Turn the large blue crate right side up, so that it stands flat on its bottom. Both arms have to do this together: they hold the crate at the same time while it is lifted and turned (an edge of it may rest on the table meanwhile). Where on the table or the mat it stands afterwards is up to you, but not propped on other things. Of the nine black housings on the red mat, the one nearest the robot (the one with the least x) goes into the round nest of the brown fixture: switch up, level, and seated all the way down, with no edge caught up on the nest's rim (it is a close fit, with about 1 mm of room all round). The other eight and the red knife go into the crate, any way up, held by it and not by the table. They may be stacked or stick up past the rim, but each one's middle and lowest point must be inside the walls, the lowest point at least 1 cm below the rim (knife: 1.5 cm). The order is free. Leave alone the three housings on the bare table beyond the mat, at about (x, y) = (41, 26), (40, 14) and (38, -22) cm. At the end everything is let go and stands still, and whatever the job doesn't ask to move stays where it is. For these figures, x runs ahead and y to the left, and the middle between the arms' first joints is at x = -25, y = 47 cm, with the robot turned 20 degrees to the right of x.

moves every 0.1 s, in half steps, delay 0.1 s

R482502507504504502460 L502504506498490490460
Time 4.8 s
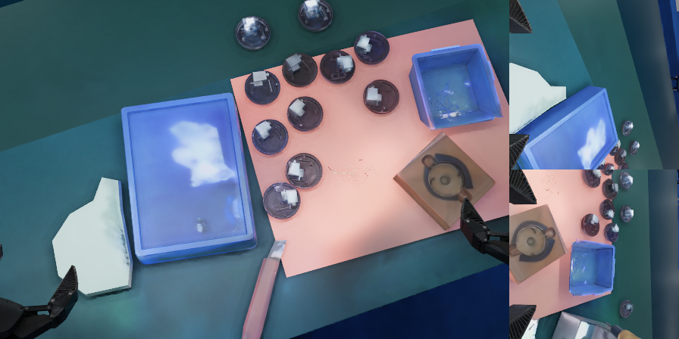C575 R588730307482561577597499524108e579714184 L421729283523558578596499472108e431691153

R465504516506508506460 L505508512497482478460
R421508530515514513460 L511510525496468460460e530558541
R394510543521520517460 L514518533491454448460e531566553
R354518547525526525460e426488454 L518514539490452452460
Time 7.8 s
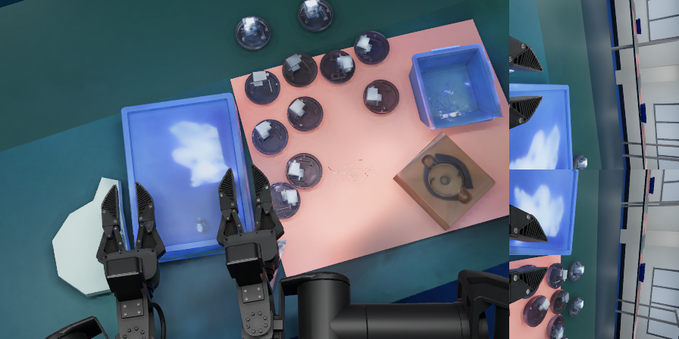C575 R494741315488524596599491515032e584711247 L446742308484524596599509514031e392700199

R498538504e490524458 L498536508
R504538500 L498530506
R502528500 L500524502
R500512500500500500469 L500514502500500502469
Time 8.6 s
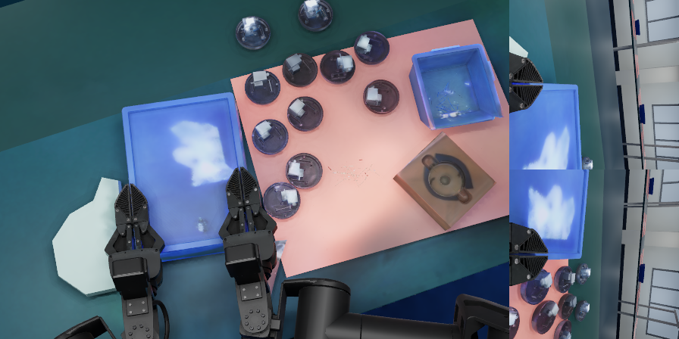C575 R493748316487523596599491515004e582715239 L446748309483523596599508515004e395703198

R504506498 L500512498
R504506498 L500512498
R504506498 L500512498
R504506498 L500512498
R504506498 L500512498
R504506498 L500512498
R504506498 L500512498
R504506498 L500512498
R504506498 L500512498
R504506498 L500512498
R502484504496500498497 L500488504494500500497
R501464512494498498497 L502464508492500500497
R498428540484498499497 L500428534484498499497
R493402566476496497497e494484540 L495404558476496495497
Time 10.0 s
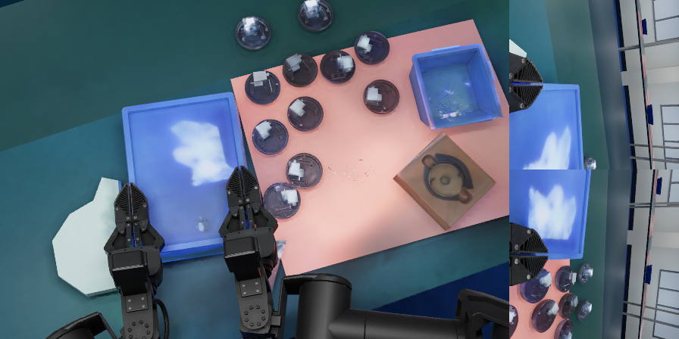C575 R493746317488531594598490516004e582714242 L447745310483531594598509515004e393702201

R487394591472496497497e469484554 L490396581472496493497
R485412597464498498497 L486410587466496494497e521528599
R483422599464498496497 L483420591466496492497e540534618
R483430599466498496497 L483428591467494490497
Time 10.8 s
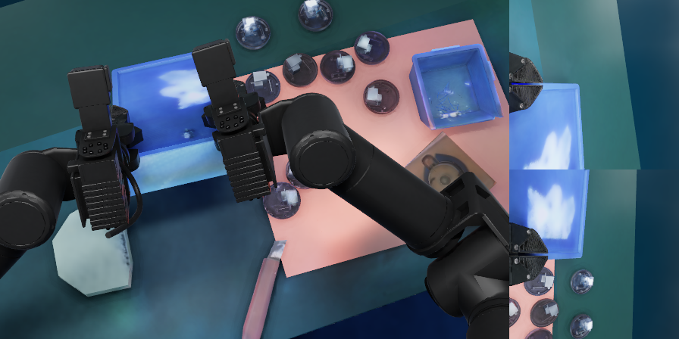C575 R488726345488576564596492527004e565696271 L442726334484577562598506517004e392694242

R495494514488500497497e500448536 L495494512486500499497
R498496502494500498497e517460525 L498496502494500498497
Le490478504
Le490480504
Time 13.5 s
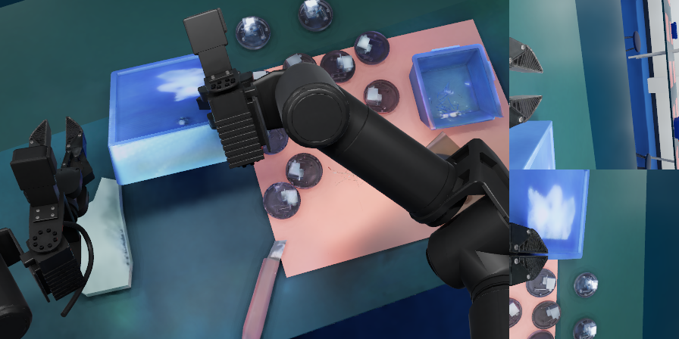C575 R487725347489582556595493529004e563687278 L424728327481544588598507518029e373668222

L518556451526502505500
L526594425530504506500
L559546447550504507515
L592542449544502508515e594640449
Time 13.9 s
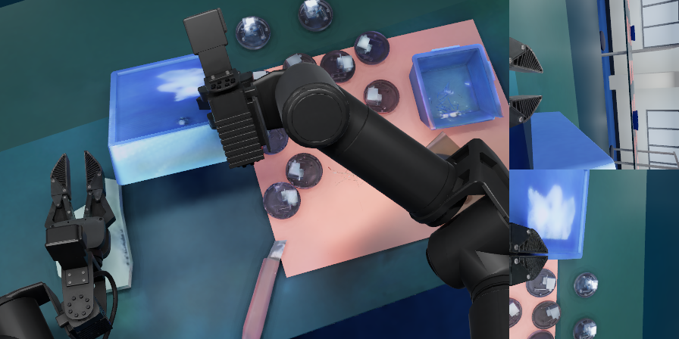C575 R487725347489582556595493529004e563687278 L430737317482516597598507517031e379684217

L576500500530502504511e575596472
L542488534516498503500
L513480563510498501500
L496490576
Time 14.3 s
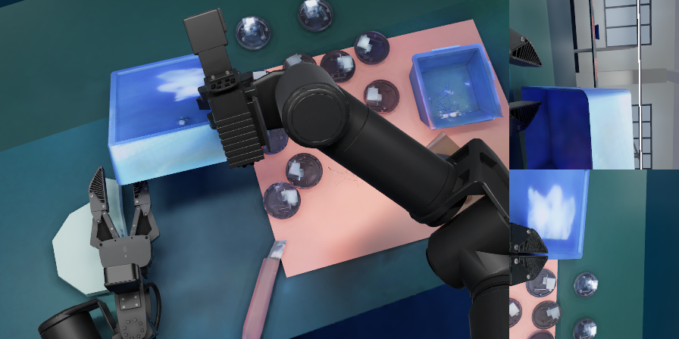C575 R487725347489582556595493529004e563687278 L443738318484496599598507517043e392703213

L485492567
L489492553
L495498526500500500460
L499498510502500500460e508506494
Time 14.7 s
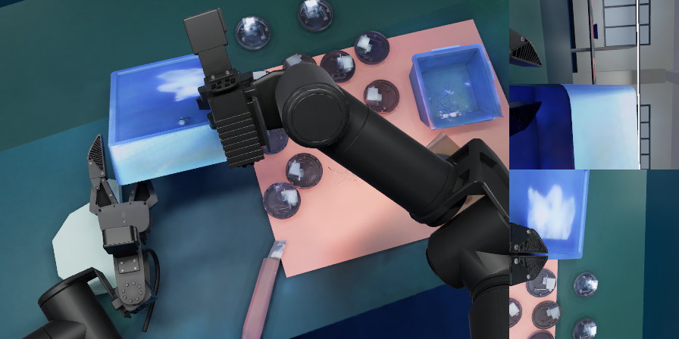C575 R487725347489582556595493529004e563688278 L441736329483495598598507517038e394705217

L500502502500500500467e506506492
L498504498498498500486
hold
hold
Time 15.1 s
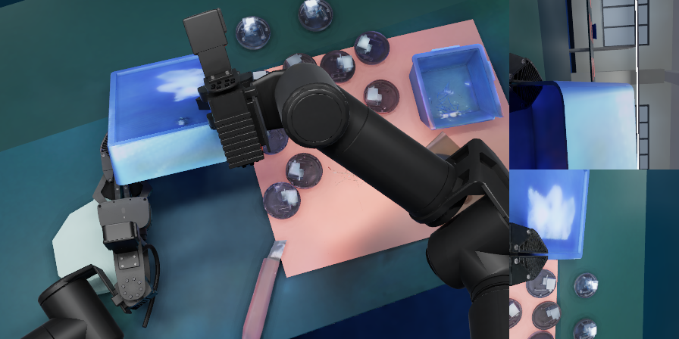C575 R487725347489582556595493529004e563688278 L442736330483495598598507517003e395705217

hold
R502500502500500500527
R502500502500500500527
R500500500500500500522
R500500500500500500508 L502494502
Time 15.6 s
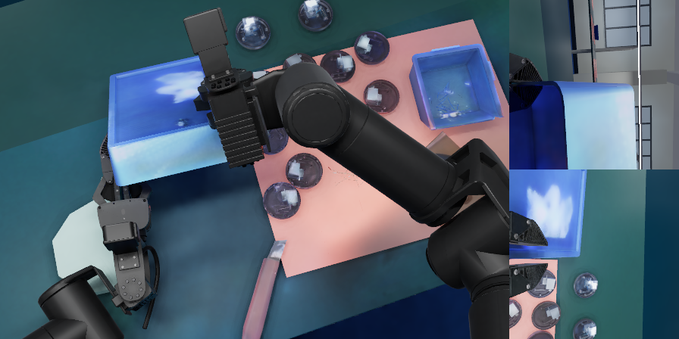C575 R487725347489582556596493529025e563688278 L441737330483496598598507518003e395705217

L502494502
L502494500
L502496500
hold
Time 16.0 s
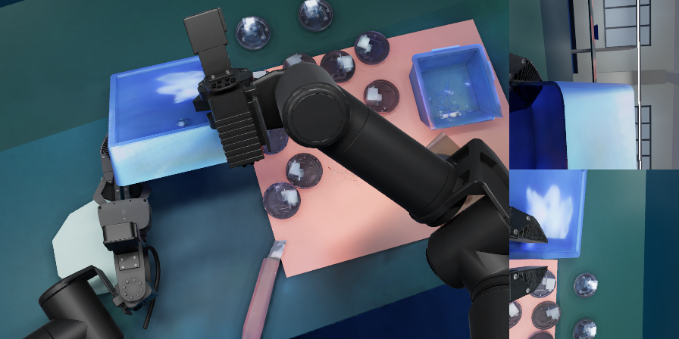C575 R487725347489582556596493529029e563687278 L441737330483496598598507517003e395705217

R511490513502500500500
R521482525506500502500
R558468543512500503500
R589460552516500505500e590468499
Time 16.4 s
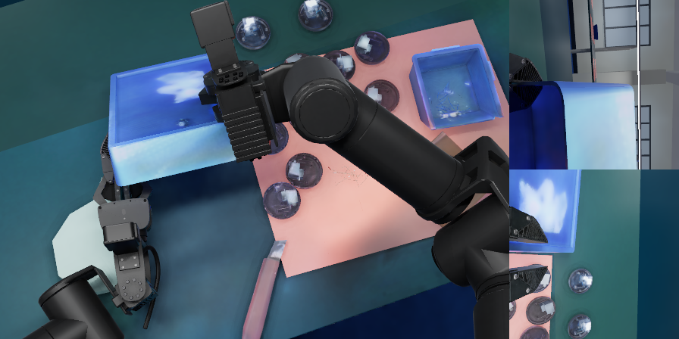C575 R490723350488580558595493529029e568687277 L441737330483496598598507517003e395705217

R597488523530500508500e622508460
R589520485543498510500
R547578432543496512500
R517566437526496509500
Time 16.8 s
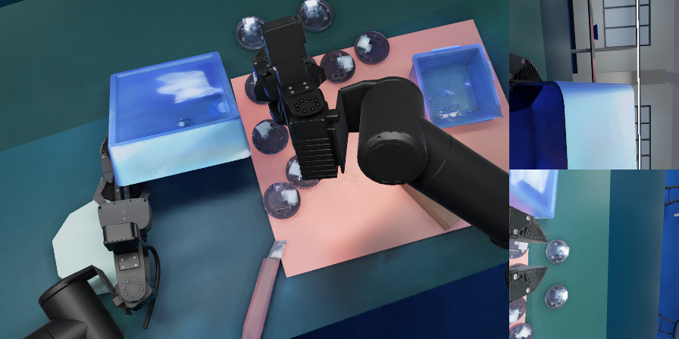C575 R508720355483560578596492527029e588690268 L441737330483496598598507517003e395705217

R496586418522494509500
R502548452526498509500
R498592418524494509500
R499552446526496509500e512540419
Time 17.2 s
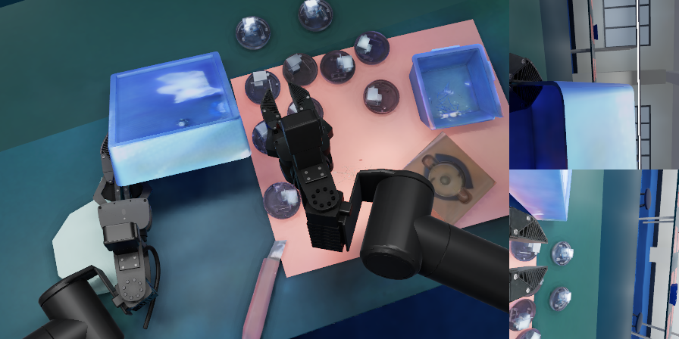C575 R509730344477538590596493528029e598701249 L441737330483496598598507517003e395705217

R500600414526494509500e497550400
R501554450525498511500
R465558432518496507515
R429494443543498514515
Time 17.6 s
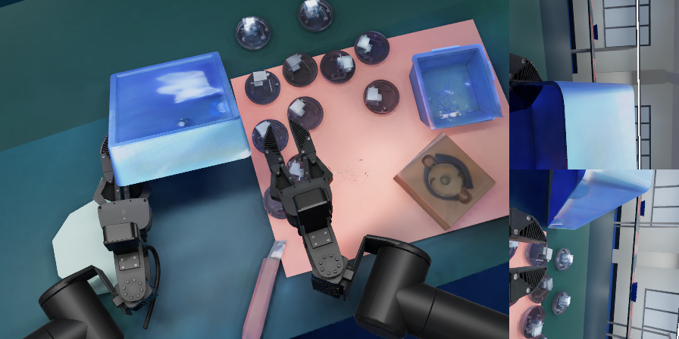C575 R508740333473516595596493529031e597709234 L441737330483496598598507517003e395705217

R420504460529496511511
R432500499512498505500
R456484546508500502500e445518515
R469490568e451512520
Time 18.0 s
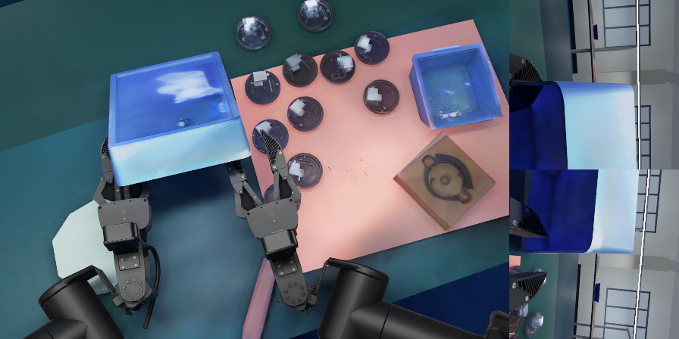C575 R494737330470496595595493529044e585716233 L441737330483496598598507517003e395705217

R487496567
R487496553
R493498528500500500460
R499498510500500502460
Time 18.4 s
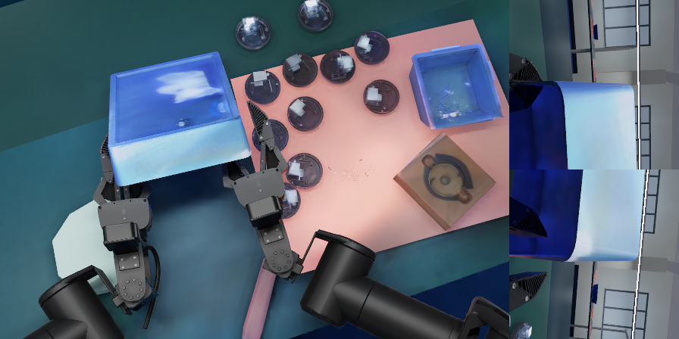C575 R490736341471495595595493529039e578717237 L441737330483496598598507517003e395705217

R500500502500502502467
R500502500500502500487
R506504502
R506504502
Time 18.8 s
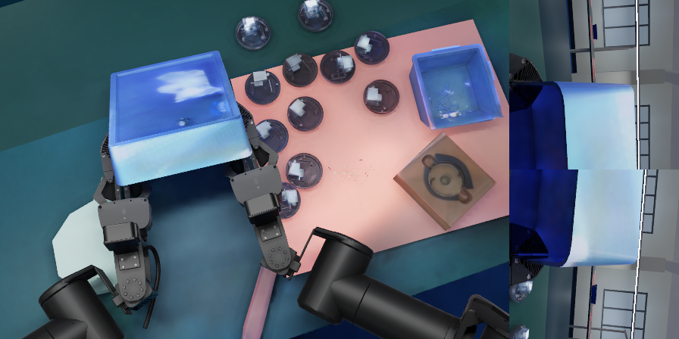C575 R489736341471494595595493529004e577717238 L442736330483495598598507517003e394705217

R506504502
R506504502
R506504502
R504502502
R504502502
R504502502
R504502502
R504502502
R504502502
R504502502
R504502502
R504502502
R502490506490500499506 L496490504492500498506
R502480510482500495500 L494478508484500497500
R499454520470500492500 L493454518470500492500
R497442526457500490500 L491444526457500488500
R499440520453500490500 L495440520455500488500
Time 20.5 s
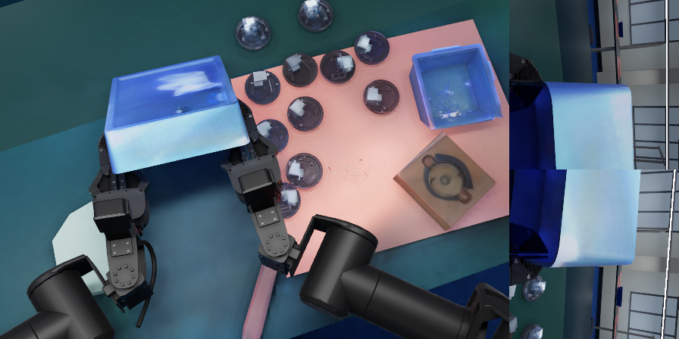C575 R489734343471517594595495530004e580715241 L441734332483518597599505516003e389698219

R501446514453500488500 L495446512453500490500
R504456494453502488500e448490549 L498458492453502490500
R507462476453502490500e432494543 L501462476455502490500e481462529
R513478447451502490500 L505476448453502490500e487470519
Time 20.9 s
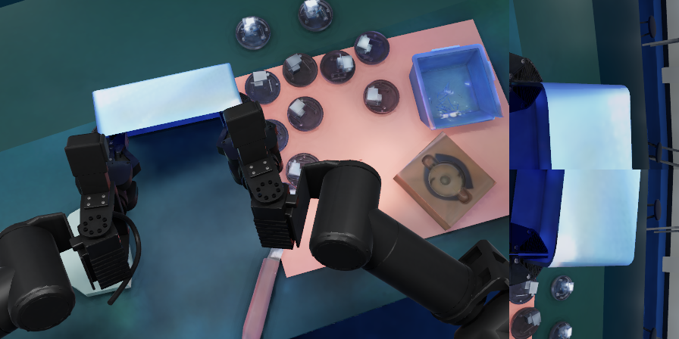C575 R489729340475555580595498532004e575711252 L442730329488556582599502514003e381686227

R516486429451502490500 L511484431453500490500
R518492417456502492500 L512490419458500492500
R518492415460504492500e647300643 L510488419462502492500
R533496406457502484500e624296626 L520496415459504490500
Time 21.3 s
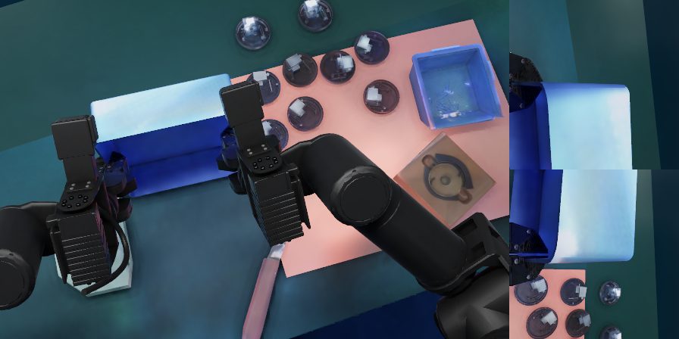C575 R491728325478580556595504530004e572703261 L444728313492581557599499514003e379681230

R541502402455502482500e570330585 L524500417461504490500
R531502434465498484500 L519504439464504492500e493470520
R516508453465498488500 L508510456464502494500e492458530
R504520494468500492500e479452527 L494520496466500494500
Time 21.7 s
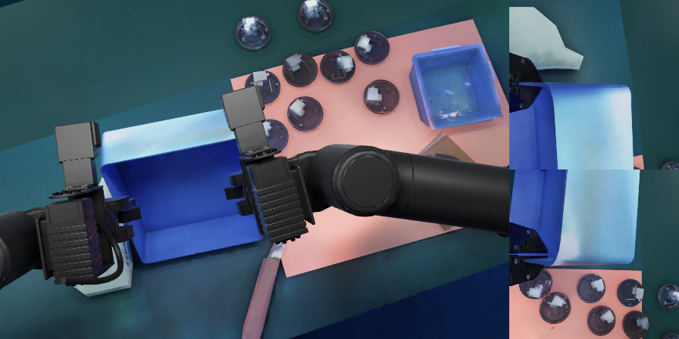C575 R496729306487595527596505529004e585676277 L449729296501595530599495512004e377676233

R496526530470502494500 L488526531470498494500
R491528561482504495500 L483530561482496495500
R486532577492504500500e455464524 L478532577492496498500
R486540577506506504500e473472515 L478542577500494500500e516500537
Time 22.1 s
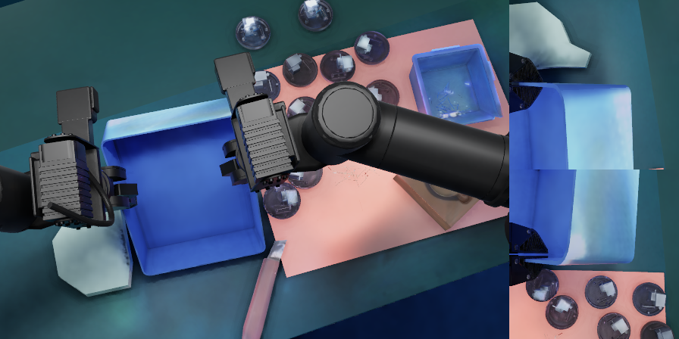C575 R495734313490599509596508527004e579670282 L447734302506599512599493513004e380676242

R490546577520506505500 L480546573508494500500e509492528
R489552565524506505500 L479552563510494501500
R493558554522508505500 L481558557510492503500
R496562538520508505500 L482560541508494504500
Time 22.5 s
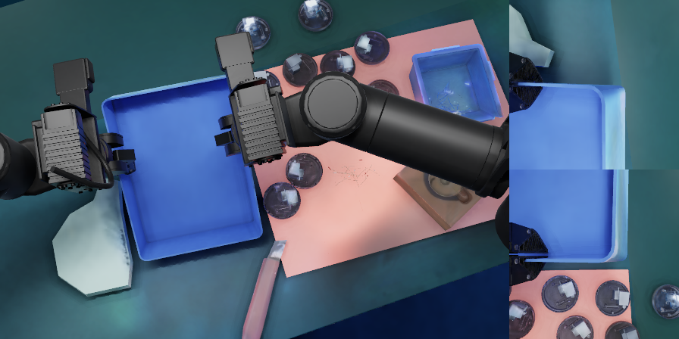C575 R491743328485596523597509524004e576670283 L445743318506598519598491517004e383677247

R500562530520506505500 L487560527508494502500
R501552518516504503500 L489552515506496502500e502506498
R504544508512504501500 L492544504502498502500e502502500
R504528502506504500523 L492528496500498504522
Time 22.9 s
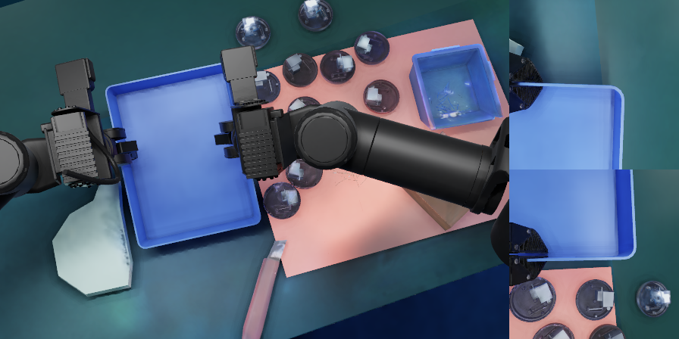C575 R490752334483592536597510521004e577676281 L443752325505596526597490520004e385680248

R506516498502502498522 L494516492498500502522
R502484500500500500517 L496490494498500500517
R494460494500498502506 L500468498498500500506
R490428501502496502518 L501432482502506502500
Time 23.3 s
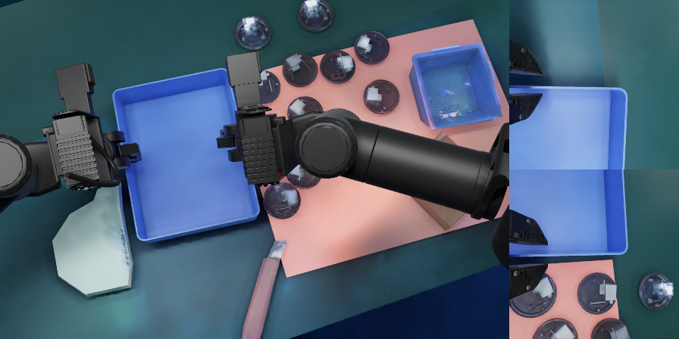C575 R492753335485591538598508519025e578677280 L442753324503597525597491521024e384679247

R490414501502496502517 L500408462504512502500
R511438527508488504513 L496430420506520504500
R532470548514480503505 L496462384508528506500
R570498579520472501500e551486485 L497482360506532508500
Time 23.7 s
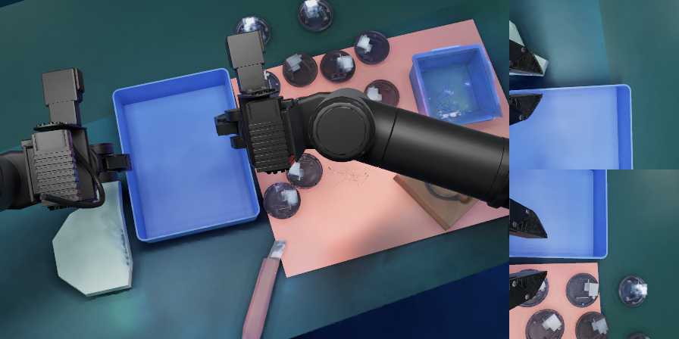C575 R494741338481590540596509525041e582671281 L441739312504596528599493511025e378669240

R587510598524464501500e557488479 L495482360506532508500
R597538599522468501500 L495482366506530508500
R587556590522468501500 L495482370504528508500
R561552557514476499500 L499490400502520504500
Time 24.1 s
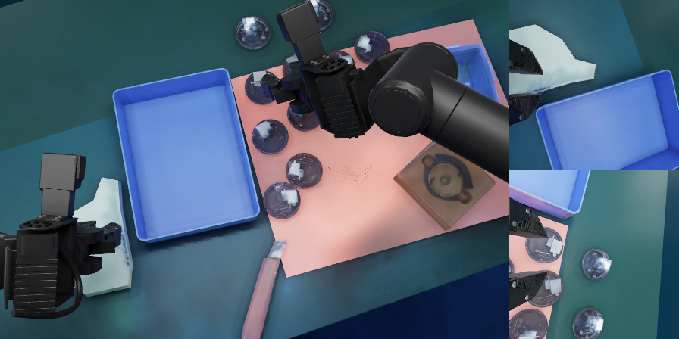C575 R511744359469581550587503549042e591668278 L440734286505594533599498489025e370651222

R540538530508486500500 L499496434500512504500
R508520510504490502500 L498500466498506502500
R502512496 L501502484e502484496
R492504492 L500502494
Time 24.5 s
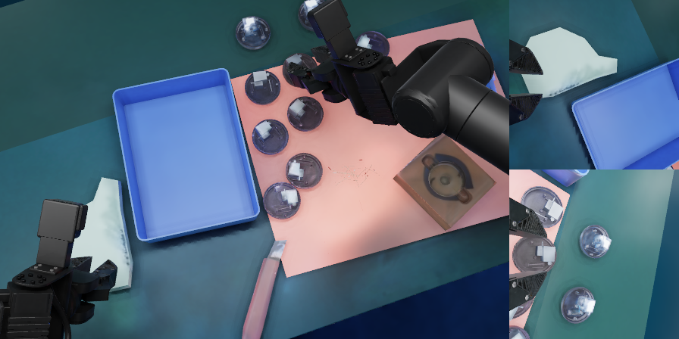C575 R519750366465578552582500557042e594669276 L440733275506594534598500482025e370639214

R490504493 L502502496
R488504493 L502502496
R490504493 L502502496
R492502494 L502502496
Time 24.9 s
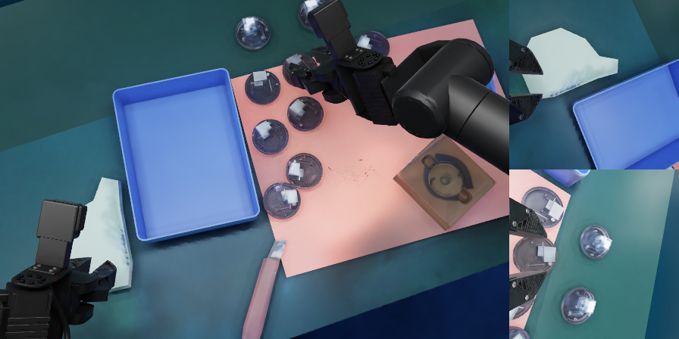C575 R519750366464578551582500557042e594669276 L440733275506594534598500482025e371638214

R494502496
R496500498
hold
hold
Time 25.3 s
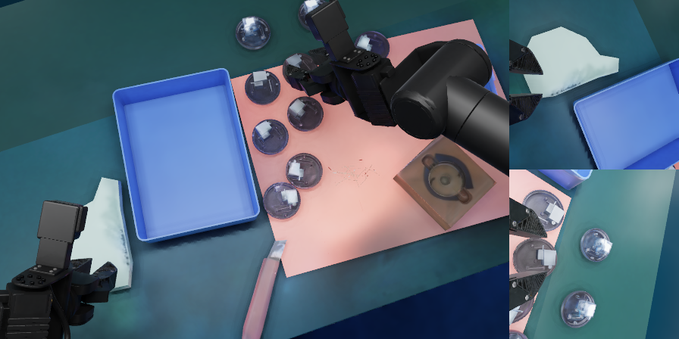C575 R518750365464578551582500558042e594669276 L440733275506594533598500482025e371638214

hold
R494508506500504500500
R489516513500506500500
R483530519498506500500
R483538525498508500500
R487536519
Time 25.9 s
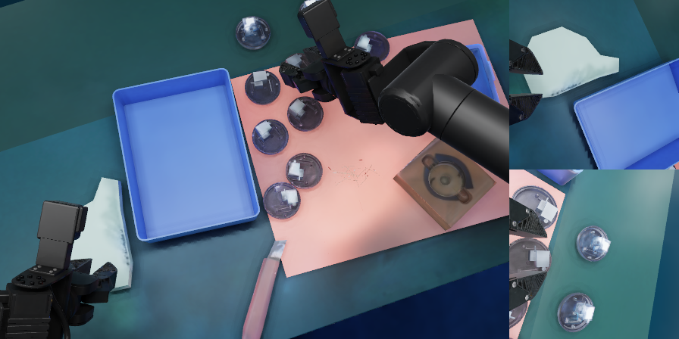C575 R516754368466578552584500555042e590671278 L440733275506594533598500482025e371638214

R495532510
R500516506500502498460
R502506500500502498460
R500500500500500500469
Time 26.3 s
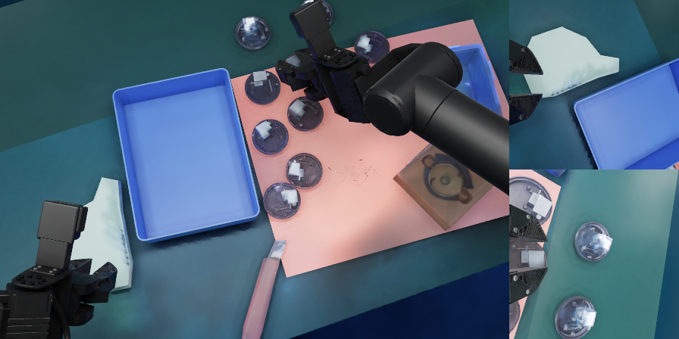C575 R514759370467578553585500553028e585674279 L440733275506594533598500482025e371638214

R500500500500500500478
R502500500500500500478
R504500502500500500478
R502500500
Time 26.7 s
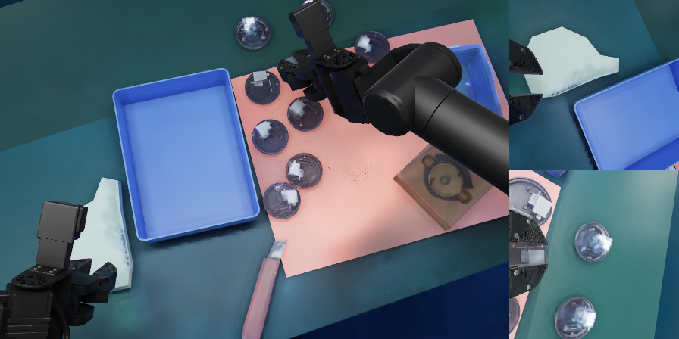C575 R514759370467578552585500553023e585674279 L440733275506594533598500482025e371638214

hold
hold
hold
hold
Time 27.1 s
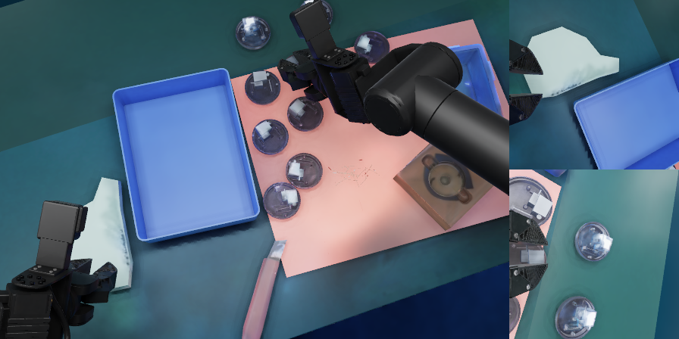C575 R514759370467578552585500553023e585673279 L440733275506594533598500482025e371638214

R500478500
R500458500
R498414508
R496386508
R474398503504498502490
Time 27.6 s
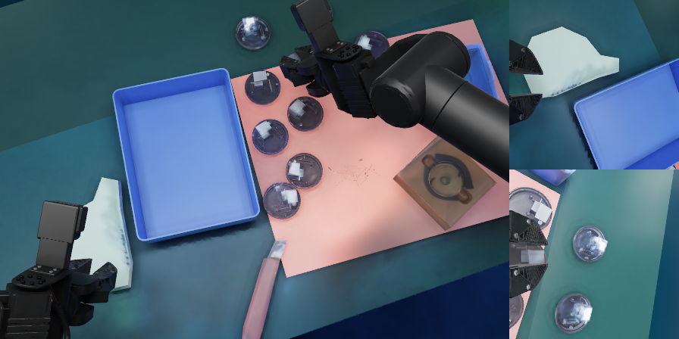C575 R515749369468580551585500553023e587670279 L440733275506594533598500482025e371638214

R456430492504494502490e492490506
R412470470500488502490e466514510
R378488458500486502490
R357500445500482502490
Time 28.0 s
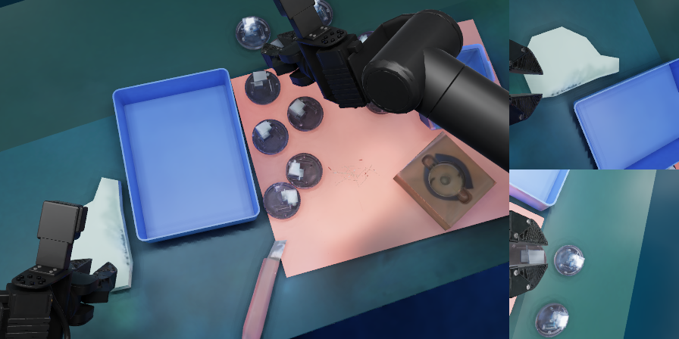C575 R503738366465578551582499557023e584667281 L440733275506594533598500482025e371638214

R357498445500480502490
R357500445498480500490
R359500445498482500490e406524509
R380496456500486500490e416524502
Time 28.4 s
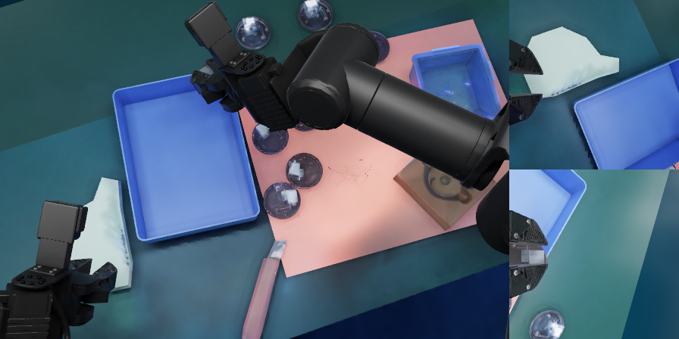C575 R474738355458579546573499568023e569669285 L440733275506594533598500482025e371638214

R396500459498488502490
R439502477500492502490
R471506489
R494536500
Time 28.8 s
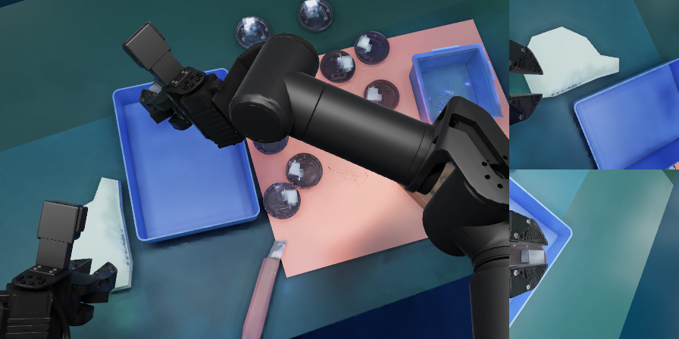C575 R457738349454578542568500573023e557673285 L440733275506594533598500482025e371638214

R496566498
R502582494
R502580494
R500558496
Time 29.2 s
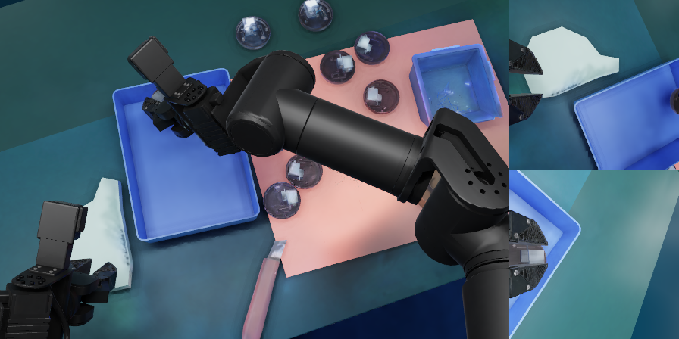C575 R457750349454578543568500573023e555677283 L440733275506594533598500482025e371638214

R500538496
R498514500500500500514
R500504498500500500512
R500476500500500500510
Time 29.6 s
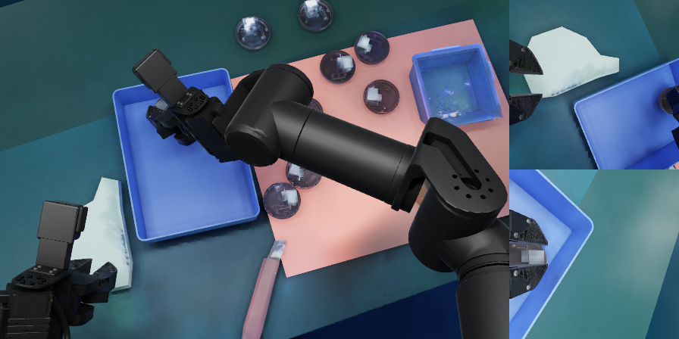C575 R457756349454578542568500573027e554679282 L440733275506594533598500482025e371638214

R500454500
R525428513500508500509
R553418517500516500509
R598446529500530500507
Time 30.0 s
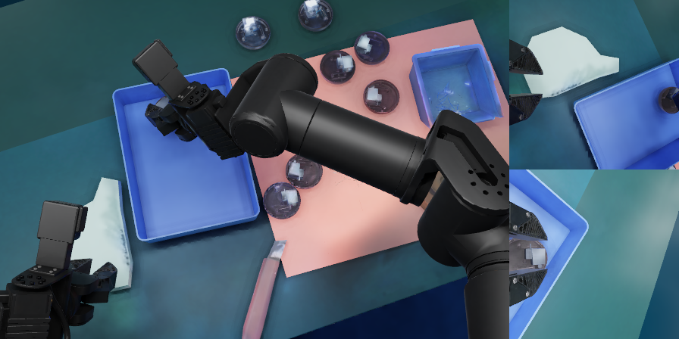C575 R461747348457579543571500570038e558677283 L440733275506594533598500482025e371638214

R630478534498540500500
R646502531496544500500
R644500531496542500500e570538466
R609520523496532500500e546540468
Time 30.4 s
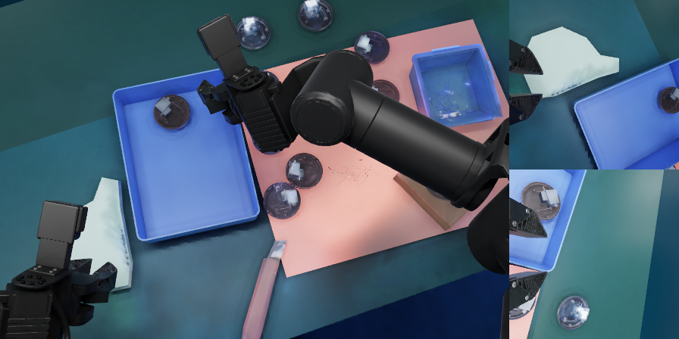C575 R487742355472580553588499548042e573679280 L440733275506594533598500482025e371638214

R577540514496524502500
R538542504498512500500
R516532501
R500516498
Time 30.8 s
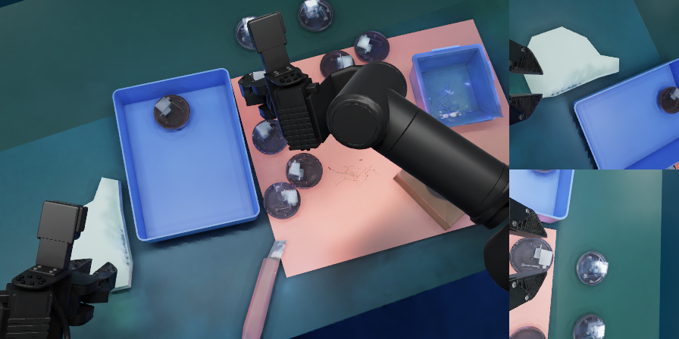C575 R501749358480581555594500535042e579685276 L440733275506594533598500482025e371638214

R500508498
hold
hold
R496510506
R493518512
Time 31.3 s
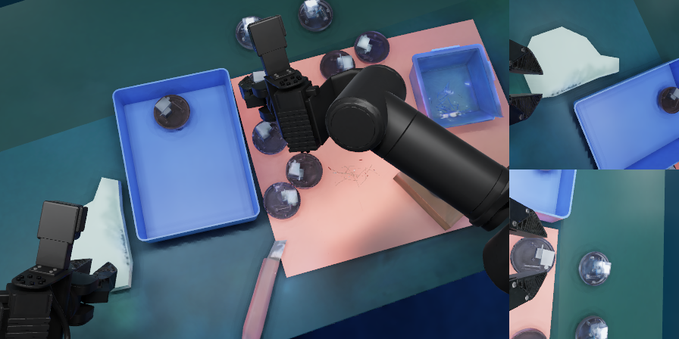C575 R501750358480581555594500535042e578686275 L440733275506594533598500482025e371638214

R491530516
R491538522
R495534518
R497524512
